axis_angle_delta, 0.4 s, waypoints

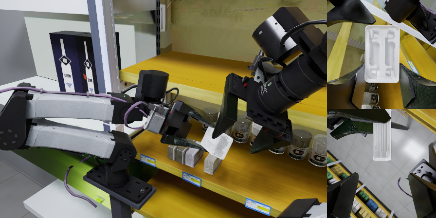R 33 -72 243, 23 60 -77, 51 -75 -43, 83. L 80 -3 194, -21 -97 -8, -49 17 -85, 52. Camera -388 -174 499, 76 49 -43, 54 -84 0

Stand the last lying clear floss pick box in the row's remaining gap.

right position: 0.1 0.3 0.1; rotation: 0.92 -0.37 -0.12 0.7; gripper: 8.4
left position: -0.3 0.1 0.2; rotation: -0.50 -0.15 -0.85 0.7; gripper: 4.1
